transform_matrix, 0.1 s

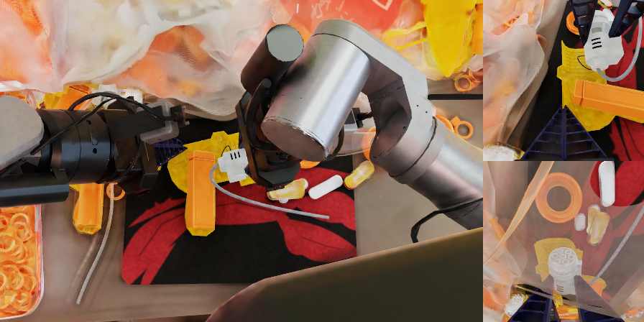R 302 -24 64, 2 18 -98, -100 0 -2, 29. L 345 60 24, -1 -69 -72, -100 1 0, 2. Camera 154 20 915, 17 -4 -98, -24 -97 0
right matrix: 0.005 -1.000 0.016 0.302 -0.984 -0.002 0.176 -0.024 -0.176 -0.017 -0.984 0.064; gripper: 0.029
left matrix: -0.003 -1.000 -0.005 0.345 -0.719 0.006 -0.695 0.060 0.695 0.002 -0.719 0.024; gripper: 0.002

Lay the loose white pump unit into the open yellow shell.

right matrix: -0.005 -1.000 0.003 0.314 -0.984 0.005 0.176 -0.023 -0.176 -0.002 -0.984 0.043; gripper: 0.000
left matrix: -0.003 -1.000 -0.005 0.345 -0.719 0.005 -0.695 0.060 0.695 0.001 -0.719 0.024; gripper: 0.000
